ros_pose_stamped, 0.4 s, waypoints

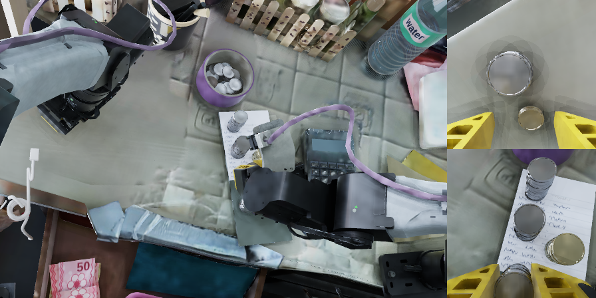R 187 -61 59, 59 18 -79, 30 -95 1, 23. L 310 220 18, 17 20 -96, 71 -70 -2, 46. Camera 4 192 722, 30 -29 -91, -9 -96 27
right_pose: {position: {x: 0.1866, y: -0.0612, z: 0.0593}, orientation: {x: -0.934, y: -0.146, z: -0.324, w: 0.044}}
right_gripper: {position: 0.0230}
left_pose: {position: {x: 0.3095, y: 0.2202, z: 0.0182}, orientation: {x: -0.914, y: -0.383, z: -0.118, w: 0.062}}
left_gripper: {position: 0.0463}

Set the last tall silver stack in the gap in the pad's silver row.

right_pose: {position: {x: 0.1867, y: -0.0603, z: 0.0615}, orientation: {x: -0.933, y: -0.144, z: -0.326, w: 0.048}}
right_gripper: {position: 0.0000}
left_pose: {position: {x: 0.3100, y: 0.2189, z: 0.0103}, orientation: {x: -0.915, y: -0.381, z: -0.117, w: 0.057}}
left_gripper: {position: 0.0474}
